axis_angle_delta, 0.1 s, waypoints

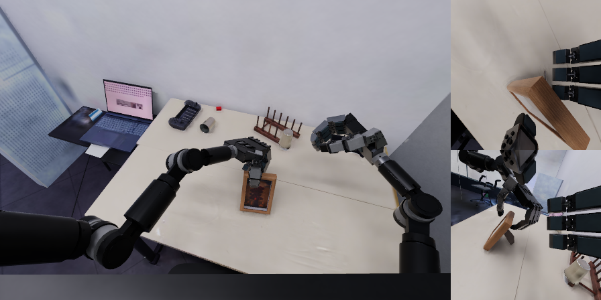R 510 -310 295, -21 86 -46, -85 7 53, 51, tips -112 -62 133, -114 -119 136, -90 -137 134, -67 -158 127. L 476 -111 136, -48 12 -87, 86 -13 -49, 61, tips -112 60 135, -120 128 138, -98 149 135, -72 167 128. Base. Camera 40 1 812, 65 -1 -76, 0 -100 1

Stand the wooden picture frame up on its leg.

right position: 0.0 0.0 -0.1; rotation: -0.79 0.20 0.59 0.5; thumb: 0.0 -0.1 -0.1; index: -0.1 -0.1 0.0; middle: 0.0 0.0 0.0; ring: 0.0 0.0 0.0
left position: 0.3 0.2 1.3; rotation: 0.87 0.00 -0.50 0.4; gripper: 6.0; thumb: 0.0 0.1 0.0; index: 0.1 -0.1 0.0
base: 0.0 0.0 0.0
